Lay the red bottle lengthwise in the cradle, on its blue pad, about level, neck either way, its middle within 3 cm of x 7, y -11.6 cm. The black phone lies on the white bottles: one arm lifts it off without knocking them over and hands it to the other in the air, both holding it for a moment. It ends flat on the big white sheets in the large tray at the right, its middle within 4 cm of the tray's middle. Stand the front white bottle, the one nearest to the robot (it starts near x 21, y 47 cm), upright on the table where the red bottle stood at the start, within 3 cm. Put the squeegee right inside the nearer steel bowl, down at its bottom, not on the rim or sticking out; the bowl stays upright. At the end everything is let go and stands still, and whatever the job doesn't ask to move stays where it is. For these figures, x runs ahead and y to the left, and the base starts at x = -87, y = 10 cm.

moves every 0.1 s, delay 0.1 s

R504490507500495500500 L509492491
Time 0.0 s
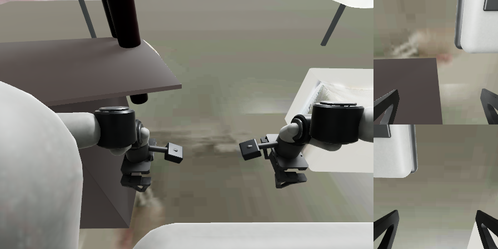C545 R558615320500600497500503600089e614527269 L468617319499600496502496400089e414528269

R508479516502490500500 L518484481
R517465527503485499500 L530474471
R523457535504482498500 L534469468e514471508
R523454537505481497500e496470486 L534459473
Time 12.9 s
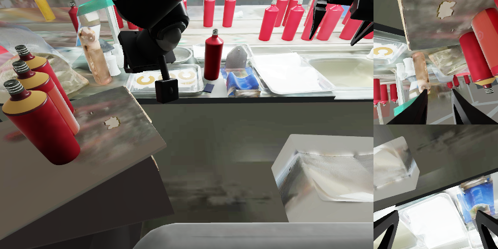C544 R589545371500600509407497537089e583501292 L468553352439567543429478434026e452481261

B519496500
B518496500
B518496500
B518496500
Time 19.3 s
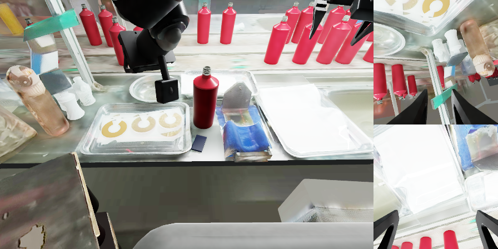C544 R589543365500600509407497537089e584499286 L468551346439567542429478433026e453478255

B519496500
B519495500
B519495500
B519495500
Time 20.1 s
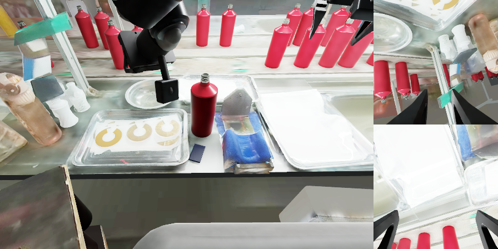C544 R587543369500600509407497537089e582499290 L466551350439567543429478434026e451479259

B518496500
B518496500
B518496500
B519496500
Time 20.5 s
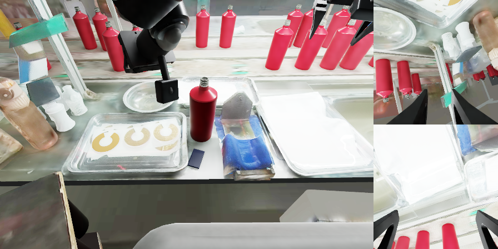C545 R592546366500600509407497537089e587502287 L471554347439567543429478434026e455481257

B519496500
B519496500
B519496500
B519496500
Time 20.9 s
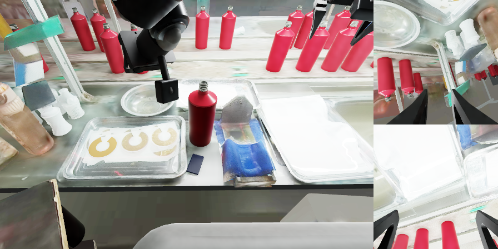C545 R593542370500600509407497536089e588498292 L472550351439567542429478433026e457478260

B519496500
B519496500
B519495500
B519495500
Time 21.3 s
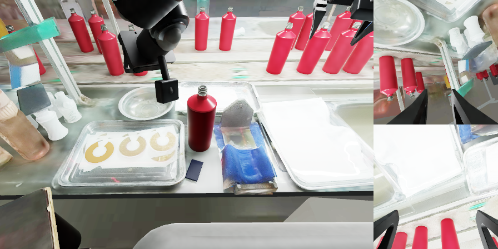C545 R590541369500600509407497537089e584497290 L469549350440567543428478434026e453476260

B518495500
B518496500
B514497500
B509498500
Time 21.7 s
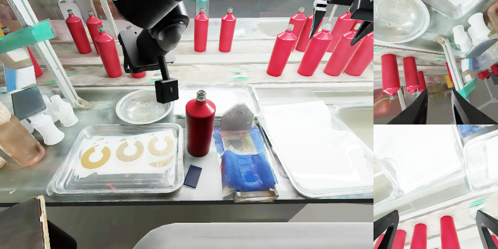C545 R588546373500600509407497536089e583502294 L467554353439567542429478433026e452481261

hold
hold
hold
hold
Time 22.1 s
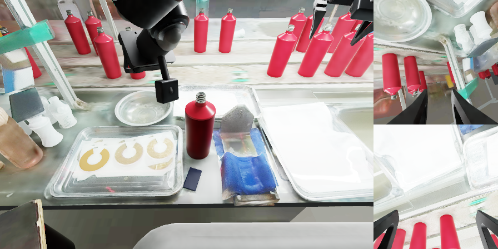C544 R589546366500600509407497537089e584502287 L468554347439567543429478434026e452482256

R496500496501499499500 L494501501499501501500
R493501492502497499500 L488502503498501503500
R491499490502496499500 L484503504498500504500
R492495491503497500500 L485503504498500503500
R495499491502498499500 L487504503497500503500
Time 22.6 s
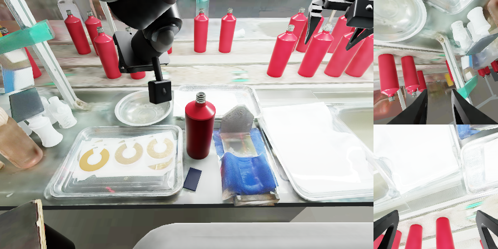C544 R585548363500599510406496533089e585499283 L464555348437566542429473435026e452482257

R495500491502498499500 L487503503497500503500
R494500490502498500500 L485503504497500503500
R492499490503497500500e514494482 L484504503497500503500
R493500489503497499500e514495483 L484504504497500503500
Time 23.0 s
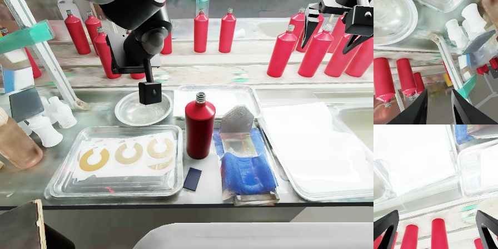C544 R582550359500599512405497530089e588496276 L459556349435565539430468436026e451483258

R493500490503497500500 L485504504497501503500
R493500490502497500500 L485504504497501503500e492505505
R493501490502497499500 L485504503497500503500e491505505
R494501491502498499500 L485504501497499503500
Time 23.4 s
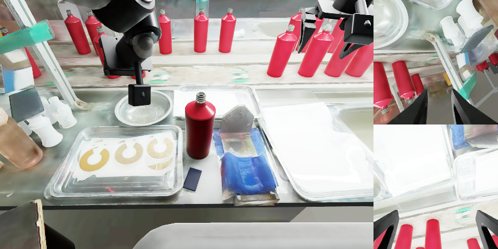C544 R578551355500599515403496525089e592495271 L453559351432563538430462439026e450484259

R493500491502498500500 L485501502498499503500
R494501490502497500500 L485502502497500504500
R493502489502497499500 L483502503497500504500
R492501490503497499500 L482504503497499504500
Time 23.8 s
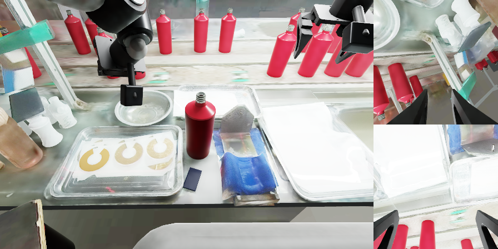C544 R575552351500598517402496521089e594494266 L448559352430562536432457441026e449485261

R492500490503497500500 L484504503497499503500
R492500490502497500500 L484503503497500503500
R493502489502497499500 L485503503497501504500e492505505
R493502490502497499500 L487504503497501503500e492506505
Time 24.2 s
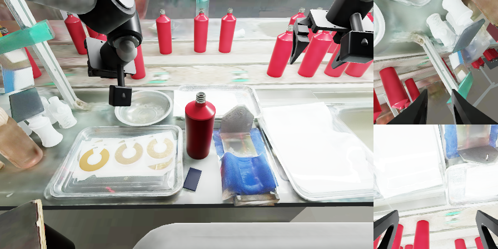C544 R571553347499598520401496516089e595493262 L442561353427560534434452442026e448487262

R493501490502497500500 L485505501497499503500
R493501491502497500500 L483502502497499504500
R492502490502497500500 L483501503497499504500
R492502490503497500500 L484502503497500504500
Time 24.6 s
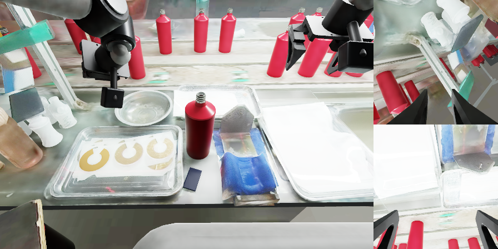C544 R568554344499597522401496512089e597492258 L437563354425558532435448445026e446488264

R492501490503497499500 L484503502497500504500
R492501490502497499500 L485505502496500504500
R492501490502497500500 L485504503497500503500
R493502490502497500500 L487504503497500503500e493506506
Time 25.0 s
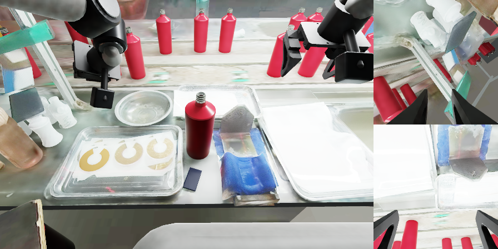C544 R564556340498597525400496507089e598492254 L431564355422556529439442446026e446490266

R493502490502497500500 L487504503497501503500e493507506
R492501490502497500500 L485505502497500503500
R492501490503497499500 L482502502497499504500
R492502490503497499500 L483503503497499504500
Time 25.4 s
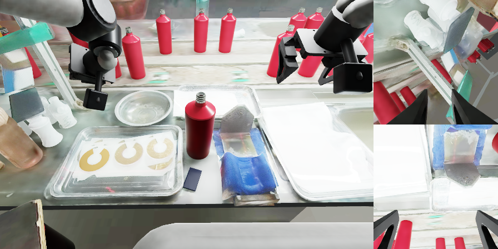C544 R560557336497596528400497502089e599492251 L426565357420553528440437450026e445492269

R491502490502497500500 L484504503497500504500
R491502490502497500500 L485505503496501504500
R491502490503497500500 L486505503496501503500
R492501491502497500500 L488504503497500503500
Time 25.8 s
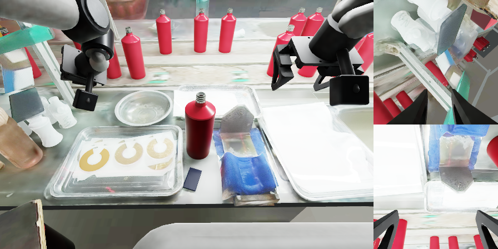C544 R557558332497595530400497498089e599492248 L419567358417550526444432452026e444494271

R492501491502497500500 L490505502497500503500
R491502491502497499500 L492506501496500504500e496507507
R490503490502497499500 L491506501496500504500e496507507
R490502491503497500500 L490506500496500504500
